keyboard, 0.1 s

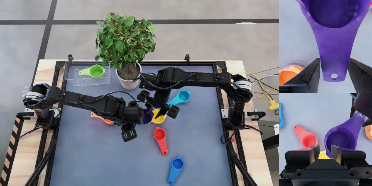R 68 876 289, -23 87 -43, -86 1 50, 24. L -42 899 266, 26 96 11, 35 1 -94, 33. Camera 1027, 1 91 42, 100 -1 0

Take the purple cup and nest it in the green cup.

R> d1 r3 w1 L> a2 r1 s1 x33
